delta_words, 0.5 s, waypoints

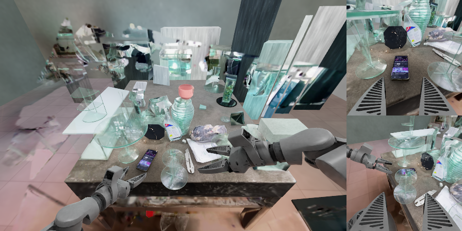R 128 484 356, -67 64 37, 48 0 88, 98. L -195 649 405, 29 53 80, 94 0 -34, 93. Base. Camera 725, 0 59 81, 100 1 0

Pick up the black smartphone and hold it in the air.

R right 0 tipnear 1 cw 1 open 2 L right 0 tipaway 0 open 1 B519501500
